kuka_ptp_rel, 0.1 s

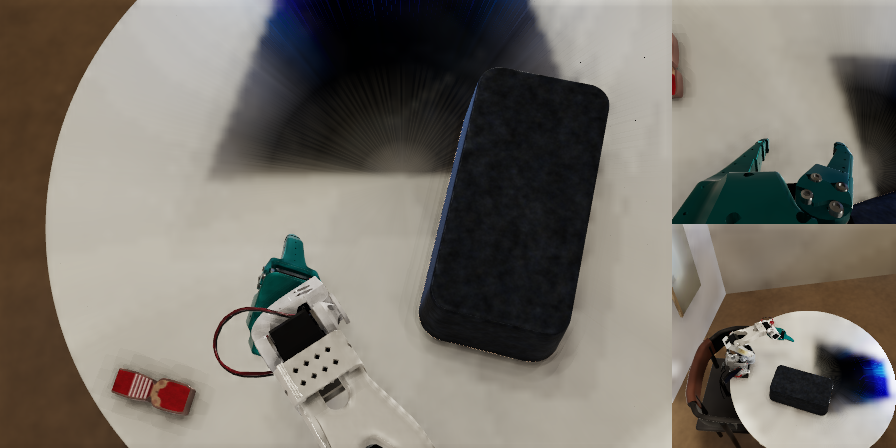R joints -33 -34 43 53 -48, 170 106 90, 39 26 -88, 89 -35 29, 53. Camera 1 1 775, 31 7 -95, 1 -100 -7

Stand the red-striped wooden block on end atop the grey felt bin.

PTP_REL {A1 -1.04, A2 1.01, A3 -0.19, A4 -0.72, A5 -0.45}
GRIP(52.4)
